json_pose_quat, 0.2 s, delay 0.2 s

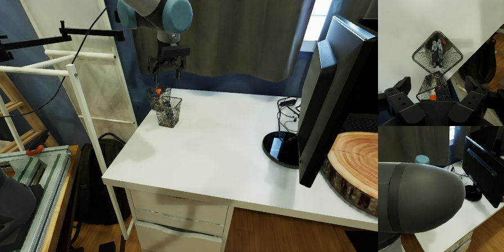R 442 416 209, -5 23 -97, -98 -19 0, 85. Camera 320 -319 480, 23 80 -56, 96 -28 1
{"arm": {"position": [0.442, 0.416, 0.209], "rotation": [0.075, -0.765, 0.633, 0.093], "gripper": 0.085}}

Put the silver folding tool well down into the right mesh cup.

{"arm": {"position": [0.443, 0.419, 0.229], "rotation": [0.080, -0.766, 0.632, 0.091]}}
